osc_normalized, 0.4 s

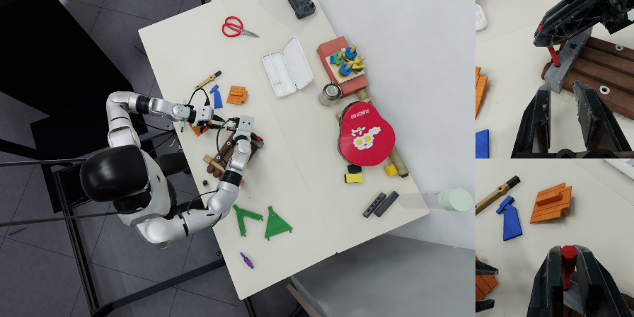R 374 137 84, 31 79 -53, 87 -46 -18, 11. L 301 153 84, 79 -45 -42, -49 -87 0, 20. Camera 240 -160 1040, 7 17 -98, 93 -37 0

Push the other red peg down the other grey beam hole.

[0.000, 0.002, -0.002, 0.000, 0.000, 0.000, 1.00, 0.000, 0.000, 0.000, 0.000, 0.000, 0.000, 0.48]
